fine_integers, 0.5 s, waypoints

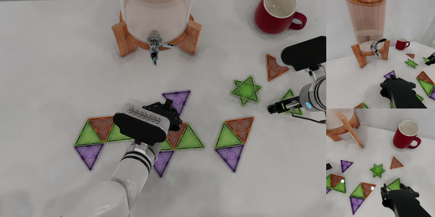R 387 -292 40, 19 5 -98, 23 -97 -1, 59. L 412 -25 53, 69 -37 -61, -47 -88 0, 0. Camera 169 14 928, 26 -3 -97, -11 -99 0
38704,-29185,3958,-30759,-3505,-3049,5903,41194,-2486,5294,25651,-6470,12526,0

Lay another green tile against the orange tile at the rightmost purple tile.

33245,-22996,4441,-29049,-7873,-2069,5256,41186,-2478,5279,25677,-6467,12515,0
